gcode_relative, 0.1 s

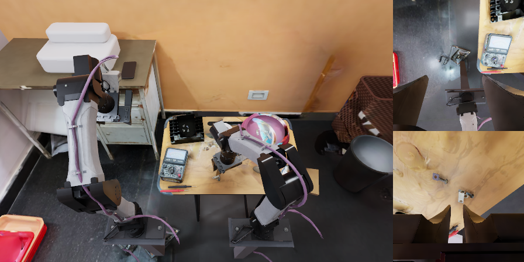R 219 -78 39, 4 1 -100, -89 -46 -4, 20. L 273 269 312, 48 -1 -88, -3 -100 -1, 87. Camera -178 -24 905, 57 4 -82, 2 -100 -3

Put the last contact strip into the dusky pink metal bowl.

T1 G91 G1 X0.1 Y-0.1 Z0.6 A0.2 B-0.3 C0.0 S18.5
